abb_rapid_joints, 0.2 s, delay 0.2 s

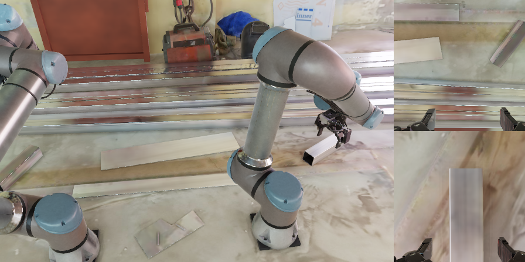R joints 30 -81 122 -130 -90 3, 346 -659 67, 0 1 -100, 89 46 0, 88. L joints 72 -126 112 -102 -81 -16, 373 387 415, 46 1 -89, 0 100 1, 87. Camera -624 13 1000, 76 -9 -64, -12 -99 0
T_ROB_R: MoveAbsJ [30.4,-81.2,122.1,-130.0,-89.8,3.2], vmax, fine, tool0;
T_ROB_R: g_MoveTo 87.6;
T_ROB_L: MoveAbsJ [71.6,-126.1,112.5,-101.9,-81.1,-15.8], vmax, fine, tool0;
T_ROB_L: g_MoveTo 87.4;

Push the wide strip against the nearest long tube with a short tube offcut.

T_ROB_R: MoveAbsJ [30.8,-77.8,123.8,-135.3,-89.9,3.5], vmax, fine, tool0;
T_ROB_R: g_MoveTo 73.7;
